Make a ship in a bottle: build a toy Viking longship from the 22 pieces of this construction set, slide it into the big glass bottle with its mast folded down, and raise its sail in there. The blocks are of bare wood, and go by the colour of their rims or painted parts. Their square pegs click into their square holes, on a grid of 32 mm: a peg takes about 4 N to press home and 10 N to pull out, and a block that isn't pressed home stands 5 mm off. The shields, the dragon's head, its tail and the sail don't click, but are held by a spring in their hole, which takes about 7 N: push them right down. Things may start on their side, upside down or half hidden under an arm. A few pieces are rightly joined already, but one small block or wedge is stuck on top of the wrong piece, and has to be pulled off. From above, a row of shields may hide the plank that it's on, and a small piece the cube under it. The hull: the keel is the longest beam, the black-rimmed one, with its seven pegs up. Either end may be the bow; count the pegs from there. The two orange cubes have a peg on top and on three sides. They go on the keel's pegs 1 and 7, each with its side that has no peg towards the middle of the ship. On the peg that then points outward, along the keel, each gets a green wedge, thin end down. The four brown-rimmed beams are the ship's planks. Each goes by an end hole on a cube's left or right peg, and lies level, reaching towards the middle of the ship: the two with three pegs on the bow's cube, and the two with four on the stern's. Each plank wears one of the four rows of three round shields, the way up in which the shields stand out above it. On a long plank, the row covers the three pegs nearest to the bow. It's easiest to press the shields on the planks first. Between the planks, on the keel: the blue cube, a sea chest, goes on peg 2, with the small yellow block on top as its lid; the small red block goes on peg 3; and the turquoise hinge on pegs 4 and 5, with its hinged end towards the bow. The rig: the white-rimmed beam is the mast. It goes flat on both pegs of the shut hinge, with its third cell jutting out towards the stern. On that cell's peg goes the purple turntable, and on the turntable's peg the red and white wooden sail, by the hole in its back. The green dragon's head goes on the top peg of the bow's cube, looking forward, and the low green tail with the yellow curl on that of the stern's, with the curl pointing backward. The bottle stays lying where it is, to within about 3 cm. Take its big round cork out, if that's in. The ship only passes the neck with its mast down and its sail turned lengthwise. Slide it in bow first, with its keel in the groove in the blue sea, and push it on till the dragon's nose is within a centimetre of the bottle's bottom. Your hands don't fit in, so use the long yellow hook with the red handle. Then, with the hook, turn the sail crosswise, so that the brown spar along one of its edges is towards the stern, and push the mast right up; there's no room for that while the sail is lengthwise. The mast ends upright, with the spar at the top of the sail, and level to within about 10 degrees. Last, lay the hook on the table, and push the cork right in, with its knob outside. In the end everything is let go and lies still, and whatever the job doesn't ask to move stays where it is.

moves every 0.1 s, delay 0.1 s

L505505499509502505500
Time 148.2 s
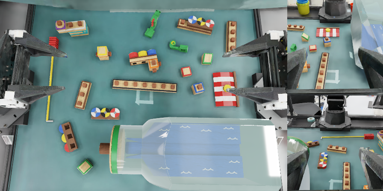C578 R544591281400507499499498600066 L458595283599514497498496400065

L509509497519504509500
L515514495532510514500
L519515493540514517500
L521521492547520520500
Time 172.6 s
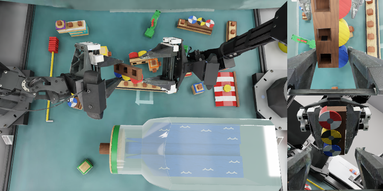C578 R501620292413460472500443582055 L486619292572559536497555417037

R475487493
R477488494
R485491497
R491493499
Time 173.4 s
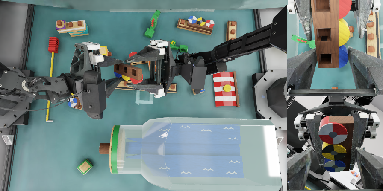C578 R493616289413460471499443582055 L486619292572559536497555417037

R498496501
R499498500
R499499500500500501460
R499500500501500501460
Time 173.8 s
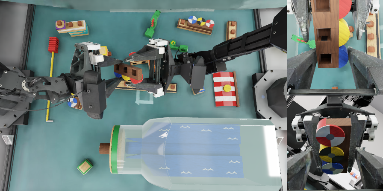C578 R492616289413460471500442582049 L486619292572559536497555417037

R500501500500500500460
R500500500500500500465
R500501500500500500465
R500500500500500500465
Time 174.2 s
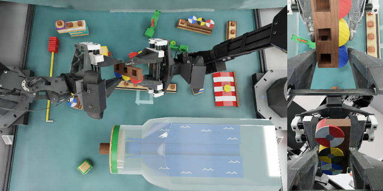C578 R492615289413459471500442582037 L486619292572559536497555417037

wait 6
L500501499500500500514
L500501499500500500514
L500500499500500500512
hold
hold
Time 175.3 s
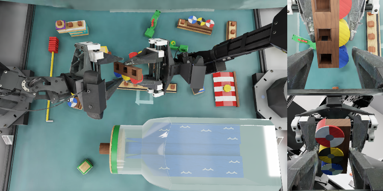C578 R492615289413459471500442582037 L486619292572559537497555417049

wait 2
L491494494
L482486490
R510506506502501499490 L476480485
R519513513504503498490 L473482485
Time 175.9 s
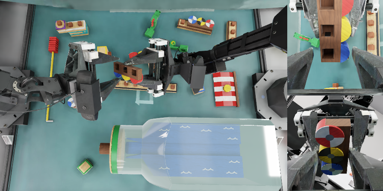C578 R492615289413459471500442581037 L483616291572558537499555416049

R514521533516514490490 L481491490
R504525553526524483490 L490498496
R502527567533529475490 L495503499
R506530573535530470490 L497503500
